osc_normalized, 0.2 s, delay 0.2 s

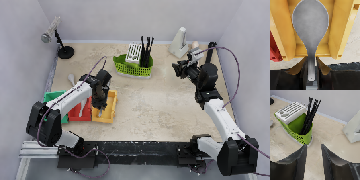R 368 -193 279, 86 50 -10, 51 -86 0, 30. L 204 188 95, 12 -4 -99, -11 -99 3, 14. Camera -152 11 975, 47 0 -88, 1 -100 0

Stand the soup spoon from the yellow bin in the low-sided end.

[0.000, 0.000, 0.000, 0.000, 0.000, 0.000, 0.29, 0.096, -0.049, 0.092, -0.095, -0.149, -0.135, 1.00]
